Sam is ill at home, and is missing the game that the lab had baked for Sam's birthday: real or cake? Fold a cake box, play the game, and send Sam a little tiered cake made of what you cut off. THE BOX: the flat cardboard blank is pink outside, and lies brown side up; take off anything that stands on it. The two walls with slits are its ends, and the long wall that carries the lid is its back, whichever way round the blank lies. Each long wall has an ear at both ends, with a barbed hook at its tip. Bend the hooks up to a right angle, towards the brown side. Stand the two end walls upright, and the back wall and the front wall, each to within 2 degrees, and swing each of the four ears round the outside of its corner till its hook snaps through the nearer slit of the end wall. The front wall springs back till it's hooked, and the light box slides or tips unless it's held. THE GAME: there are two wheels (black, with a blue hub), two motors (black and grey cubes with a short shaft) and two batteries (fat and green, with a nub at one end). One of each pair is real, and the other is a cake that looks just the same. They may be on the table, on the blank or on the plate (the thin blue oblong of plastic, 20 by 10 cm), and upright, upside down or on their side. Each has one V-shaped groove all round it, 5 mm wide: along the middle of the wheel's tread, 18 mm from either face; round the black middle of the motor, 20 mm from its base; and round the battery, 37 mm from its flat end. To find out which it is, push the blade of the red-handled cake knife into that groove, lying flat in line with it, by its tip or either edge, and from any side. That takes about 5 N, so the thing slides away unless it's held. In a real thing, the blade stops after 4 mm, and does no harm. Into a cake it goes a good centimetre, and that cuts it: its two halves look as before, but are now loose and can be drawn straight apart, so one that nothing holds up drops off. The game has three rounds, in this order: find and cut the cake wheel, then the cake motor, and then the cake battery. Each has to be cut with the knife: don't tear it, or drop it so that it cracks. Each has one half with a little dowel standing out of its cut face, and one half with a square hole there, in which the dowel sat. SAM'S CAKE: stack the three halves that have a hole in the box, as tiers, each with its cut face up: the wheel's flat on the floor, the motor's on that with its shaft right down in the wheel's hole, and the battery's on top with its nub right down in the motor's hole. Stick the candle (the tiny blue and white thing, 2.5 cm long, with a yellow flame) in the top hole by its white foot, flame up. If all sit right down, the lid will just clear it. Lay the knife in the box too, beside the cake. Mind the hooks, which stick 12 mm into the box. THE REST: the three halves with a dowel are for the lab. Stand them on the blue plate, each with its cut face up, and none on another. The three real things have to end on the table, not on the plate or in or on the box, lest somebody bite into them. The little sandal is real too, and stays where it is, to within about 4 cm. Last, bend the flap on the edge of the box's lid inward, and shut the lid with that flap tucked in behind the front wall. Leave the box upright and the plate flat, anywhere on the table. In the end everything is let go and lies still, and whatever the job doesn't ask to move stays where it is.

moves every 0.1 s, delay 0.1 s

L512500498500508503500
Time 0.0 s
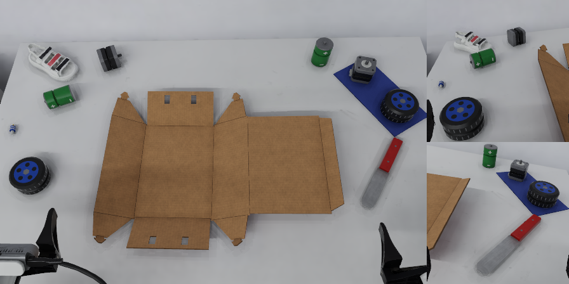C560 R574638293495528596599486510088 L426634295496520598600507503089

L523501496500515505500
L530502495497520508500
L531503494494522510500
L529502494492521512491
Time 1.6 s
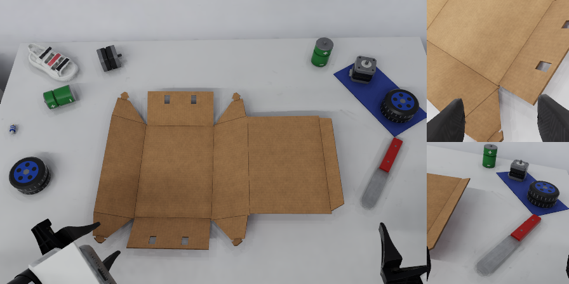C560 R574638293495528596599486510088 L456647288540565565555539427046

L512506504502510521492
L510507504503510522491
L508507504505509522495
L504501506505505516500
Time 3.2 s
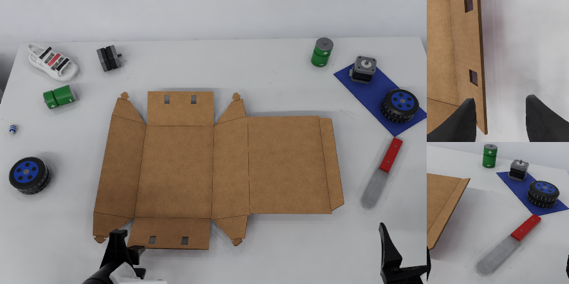C560 R574638293495528596599486510088 L466661284520581555500556417032

L492487513508496504500
L492487513507496504500
L492489512506496504500
L492492509505497503500
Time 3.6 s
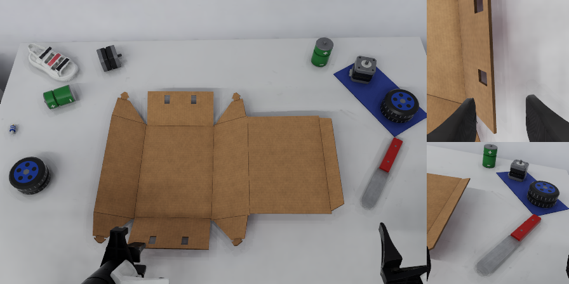C560 R574638293495528596599486510088 L466659286518580557500558419032

L492495506504498503500
L495497504502499502500
L497499502
hold
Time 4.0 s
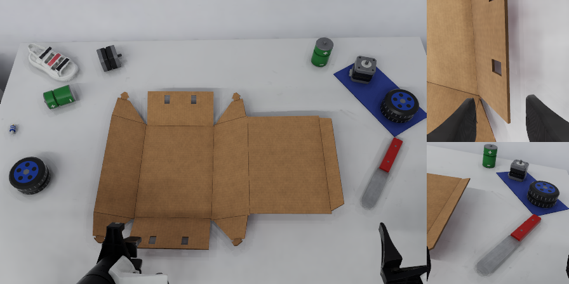C560 R574638293495528596599486510088 L465658287515578560500561421032

hold
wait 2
L502506505
L505512510501499499500
L507517512
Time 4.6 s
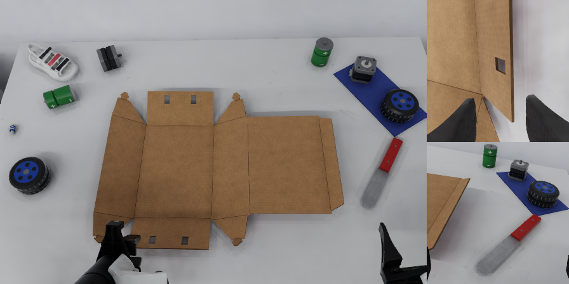C560 R574638293495528596599486510088 L465658289515578561500562422032

L507518510
L504517507
L501513503
L500511502
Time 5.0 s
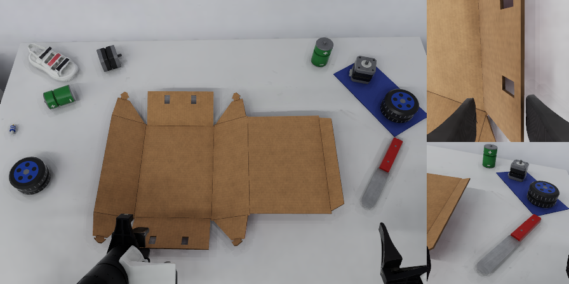C560 R574638293495528596599486510088 L467662293516577562500563422032

L499511502
L498511503
L498511503
L498511503
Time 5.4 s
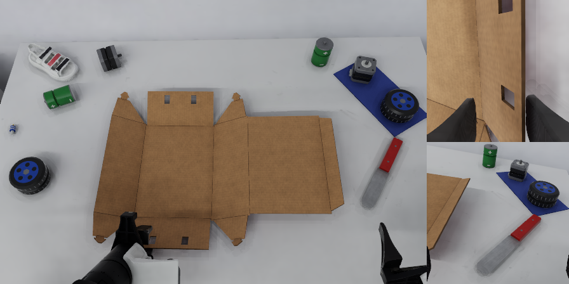C560 R574638293495528596599486510088 L468664294516577562500563422032

L498510502
L497508500
L496505499
L495504498
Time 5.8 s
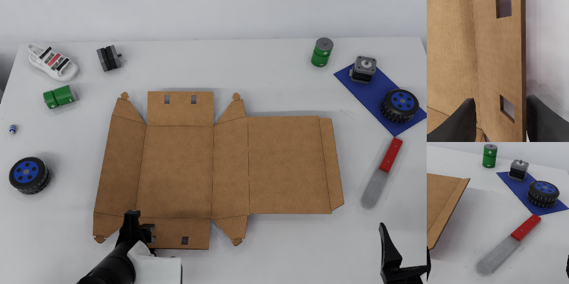C560 R574638293495528596599486510088 L469666296517577562499563422032

L494504498
L494504498
L496503499
L498502499
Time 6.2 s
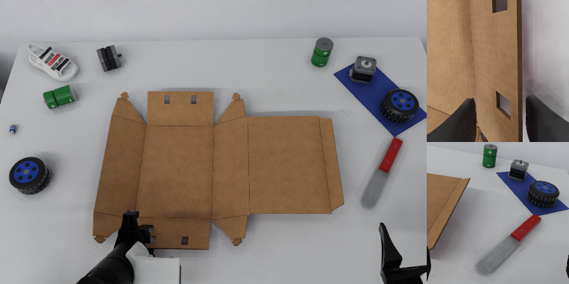C560 R574638293495528596599486510088 L468667295516577561500562422032

hold
hold
hold
hold
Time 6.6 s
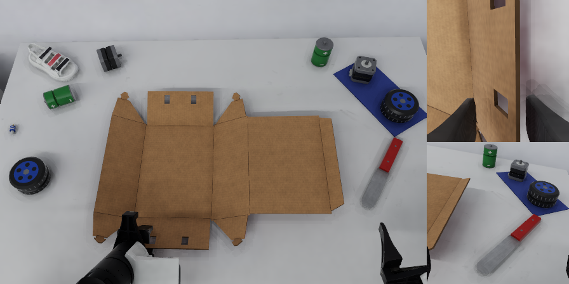C560 R574638293495528596599486510088 L467667295516578561500562421032

L499500500500500500468
L499500500500500500468
L500500500500500500484
L499505496498500500491
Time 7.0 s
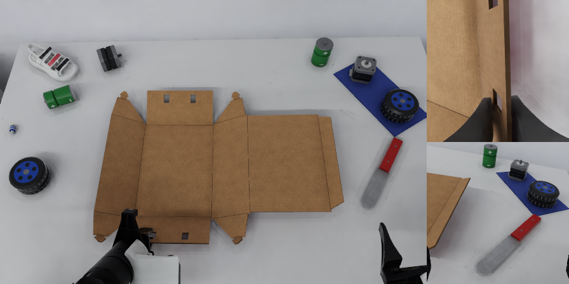C560 R574638293495528596599486510088 L467665297516575564500565424008

L500509492495500500495
L499513490494500500500
L498513489493500500500
L499513489493500500500
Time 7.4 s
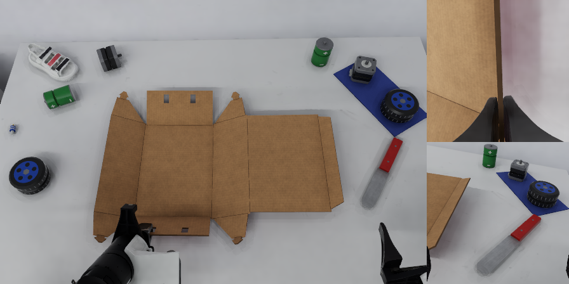C560 R574638293495528596599486510088 L467663299515573567501567426003

L499509493493501500499
L499503496493501500499
L499499499493501500499
L500495501494501500499
L511496499493495499499
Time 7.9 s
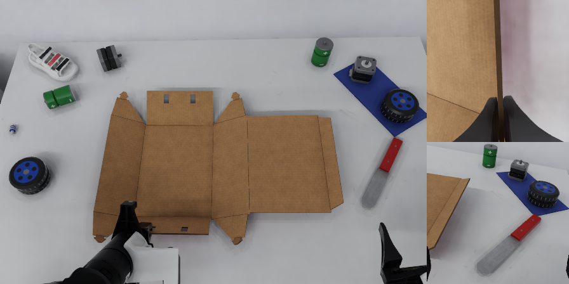C560 R574638293495528596599486510088 L467663299515576563500564423003

L523496496492489498499
L530496494491483498499
L533496492491481498499
L533496491491481497499
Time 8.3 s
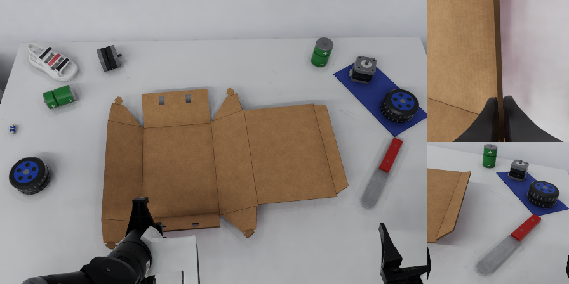C560 R574638293495528596599486510088 L473662298508581558511557419003

L533496491491481497499
L532496494491481496499
L532495496491481495499
L532495497491481494499
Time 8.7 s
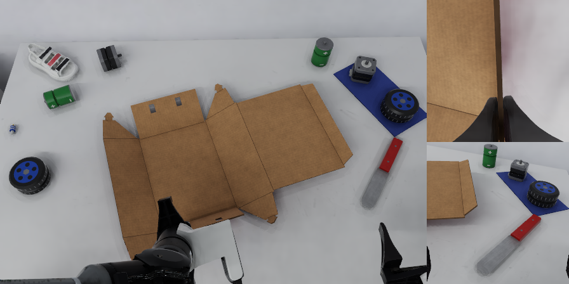C560 R574638293495528596599486510088 L484662297497586551530549418003

L533494497492481494499
L533494498492481493499
L532494499492480492499
L531494500492480491499
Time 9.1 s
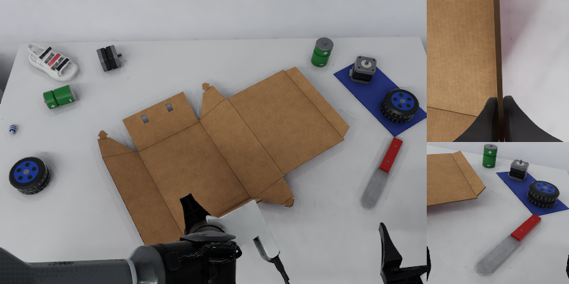C560 R574638293495528596599486510088 L494661296490590542549541423003

L531494502492480490499
L530493503493480489499
L531493503493479489499
L531493503494479488499
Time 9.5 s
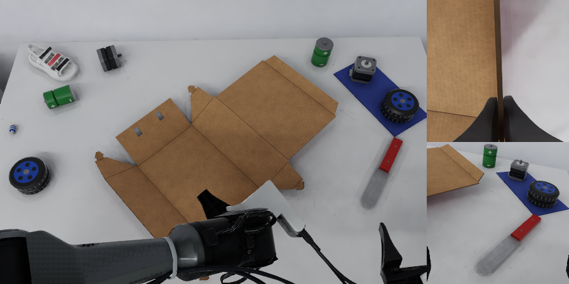C560 R574638293495528596599486510088 L503661298487594533567532433003

L531493504494479487499
L530493505495479487499
L531492507495479486499
L531492507496479485499
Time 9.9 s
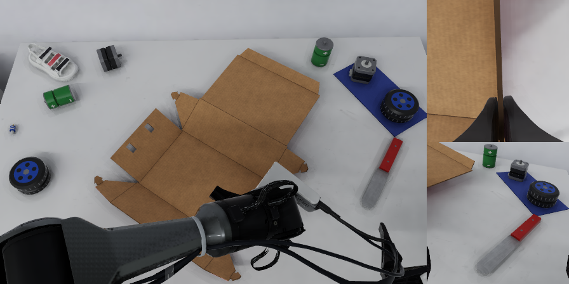C560 R574638293495528596599486510088 L510661300487596524583524449003

L531492507496479485499
L530492508497479484499
L530492509498479484499
L524492506499485486499
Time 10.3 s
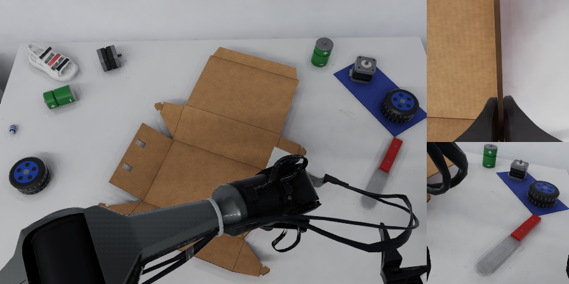C560 R574638293495528596599486510088 L516660303490598518594515469002

L523492506500486486499
L523493506500487486499
L524493507500487486499
L522493505501490487499
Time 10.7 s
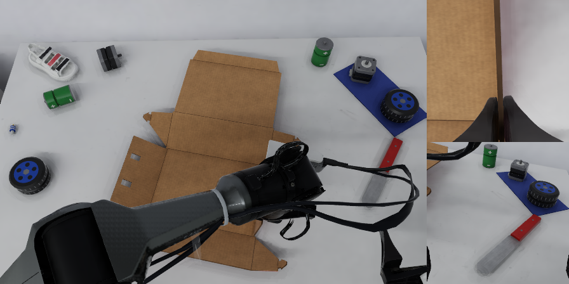C560 R574638293495528596599486510088 L519660304493599515598510483003

L522493505501491488499
L522493506501491488499
L523493507501490487499
L523493507501490487499
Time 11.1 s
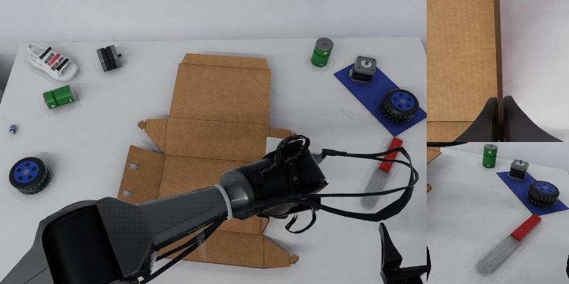C560 R574638293495528596599486510088 L522660306495599514600506493003

L521493506501492487499
L519493505502495489499
L517493504502497490499
L516493503502498490499
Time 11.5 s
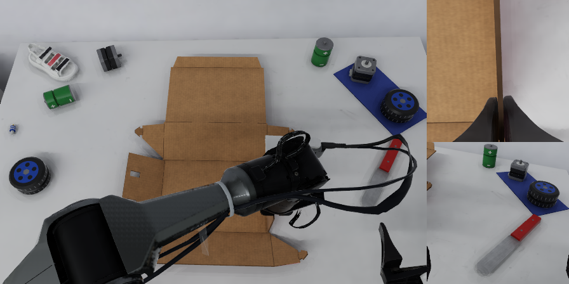C560 R574638293495528596599486510088 L524660306498599514600503499003

L516493503502498491499
L516493503502498491499
L516493503502498491499
L515493503502499491499
L515493503502499491499
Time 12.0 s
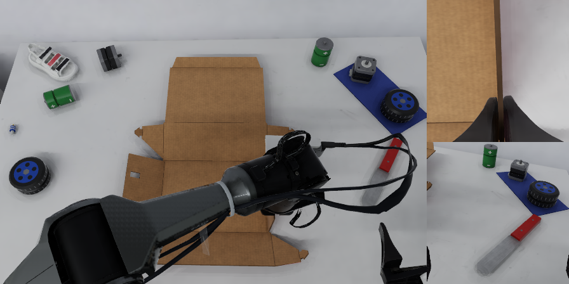C560 R574638293495528596599486510088 L524660306498599514600502500003

L513494503502499492526
L511495502502499493526
L509493502502500494517
L507483503502501494500
L508478503503501493500
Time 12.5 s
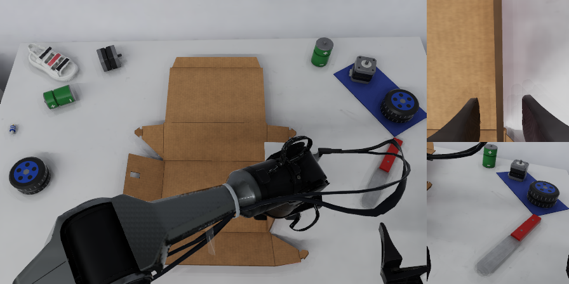C560 R574638293495528596599486510088 L524666306495599511600504502027

L510477504504501492500
L510477504504501492500
L510477504504501492500
L510466503512501492500
L510455503520501492500
R496501502493498501500 L508449502525501493500
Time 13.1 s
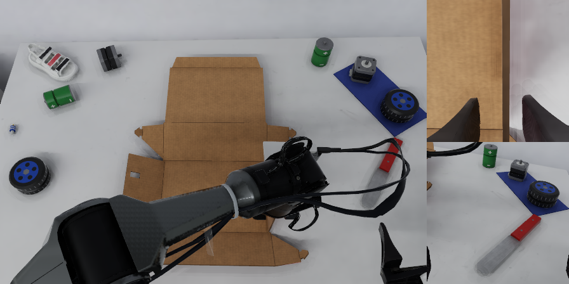C560 R574638293495528596599486510088 L523664306495599515600504503027

R492501504486497501500 L509447501528502493500
R486501506481495502493 L496454503520502490500
R482494507481495503493 L484460506511502486500
R480491509483495503486 L474466509505503483500
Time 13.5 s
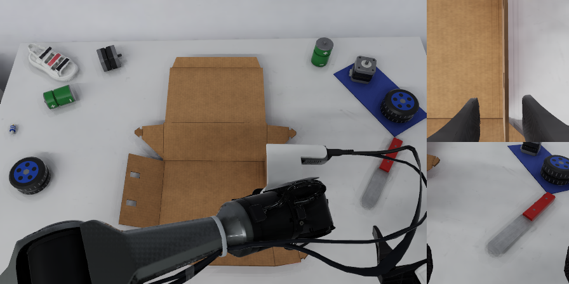C560 R571642293491545589598490515084 L522653305498593536600501503027

R480491510486495502489 L469469512503503481500
R481490511487496501494 L468471510502504481500
R487490508492498501500 L483477507503505485500
R488491509492499500488 L483480507503505485500
